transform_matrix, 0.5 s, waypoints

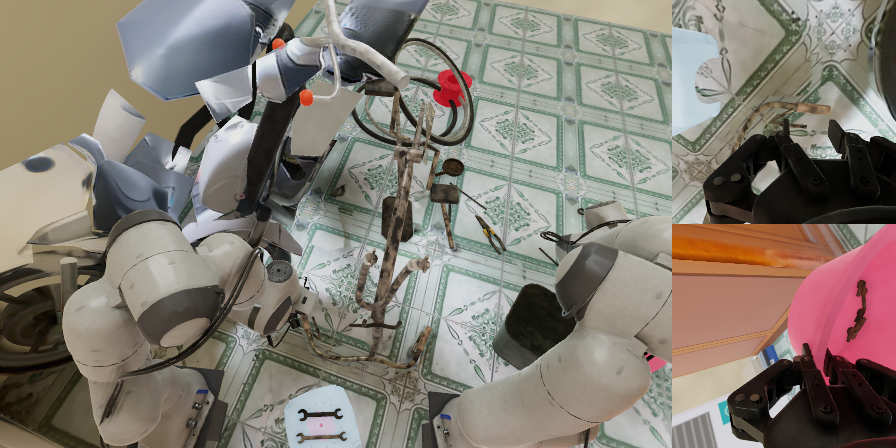R 244 -796 501, -67 -46 -59, 49 33 -81, 15. L 266 132 259, 0 0 -100, 88 48 0, 48. Camera -92 -25 1395, 54 3 -84, 9 -100 2
right matrix: -0.562 0.487 -0.669 0.244 0.827 0.327 -0.457 -0.796 -0.004 -0.810 -0.587 0.501; gripper: 0.015
left matrix: -0.477 0.879 0.001 0.266 0.879 0.477 -0.001 0.132 -0.001 0.000 -1.000 0.259; gripper: 0.048

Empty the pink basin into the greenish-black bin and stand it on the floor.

right matrix: -0.558 0.200 -0.805 0.324 0.830 0.114 -0.546 -0.769 -0.017 -0.973 -0.230 0.515; gripper: 0.000
